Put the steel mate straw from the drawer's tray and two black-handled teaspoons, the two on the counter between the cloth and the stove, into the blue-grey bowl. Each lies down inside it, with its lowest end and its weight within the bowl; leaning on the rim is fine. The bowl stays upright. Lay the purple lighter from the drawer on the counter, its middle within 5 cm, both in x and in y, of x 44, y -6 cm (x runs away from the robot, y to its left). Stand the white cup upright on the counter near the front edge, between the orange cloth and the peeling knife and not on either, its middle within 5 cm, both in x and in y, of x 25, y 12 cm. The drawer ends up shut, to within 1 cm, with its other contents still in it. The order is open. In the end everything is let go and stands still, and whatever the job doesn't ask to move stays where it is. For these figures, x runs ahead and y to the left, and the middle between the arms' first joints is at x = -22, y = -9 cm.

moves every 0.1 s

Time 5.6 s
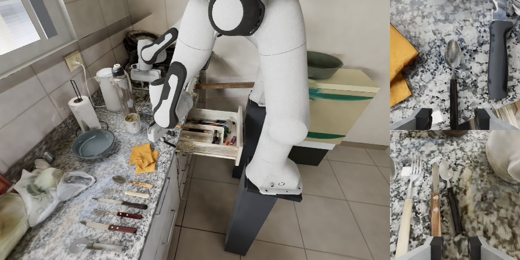C541 R419659537493596473403500524024e530560531 L465660421500600500554500584042e526518389

R499503500
hold
hold
R501498501
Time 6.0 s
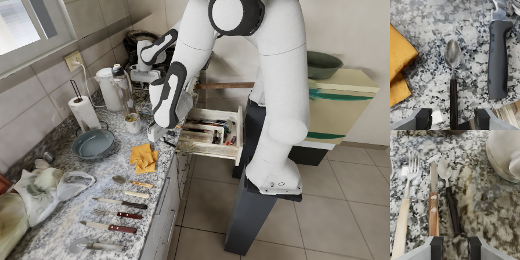C541 R419660537494596473403500524024e530562531 L465660421500600500554500584042e526518389

R501498501
R501498501
R502499500
hold
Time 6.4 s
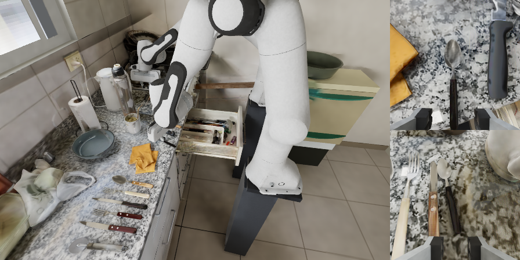C541 R419660537493596473403500524024e530562531 L465660421500600500554500584042e526518389

hold
hold
hold
hold
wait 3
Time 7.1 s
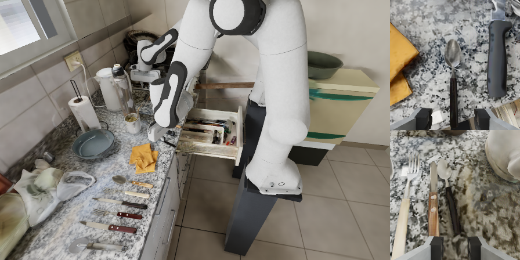C541 R419660537493596473403500524024e530562531 L465659420500600500554500584042e527518389

hold
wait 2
R500507496501498500500 L498510501
R498514493501496500500 L496520502500498500500
R497514493501496500500 L496520502
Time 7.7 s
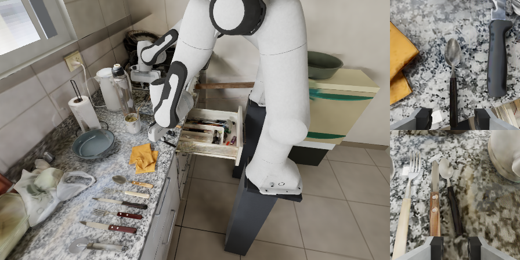C541 R420660536494596473403501523024e530562531 L466660420500600500553500585042e526518389

R495519491500496500500 L494527503
R493521492500495500500 L492531503500498500500
R491522492500495501500 L490533503
R490519495501496501500 L489529503
